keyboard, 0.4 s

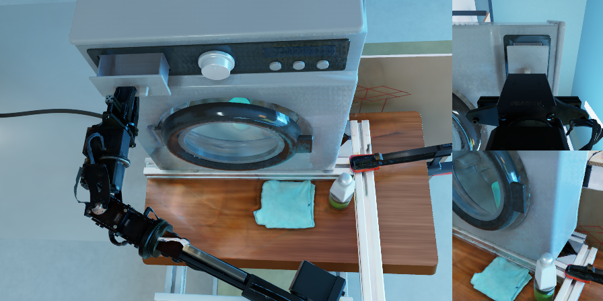R -208 520 313, 7 0 100, 0 -100 0, 7. Camera 952, -13 91 40, 99 14 0

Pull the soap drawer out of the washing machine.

> a1 s13 x7
